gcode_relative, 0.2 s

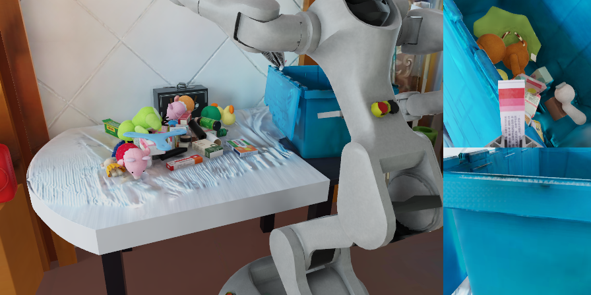R 290 -256 218, 94 0 -34, 0 -100 -1, 119. L 504 -138 385, 10 -65 -75, -71 -58 41, 10. Camera -747 648 611, 85 -36 -38, -39 -92 1

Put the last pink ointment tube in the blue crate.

T2 G91 G1 X-5.7 Y-27.8 Z3.9 A-2.3 B0.1 C0.0 S4.5
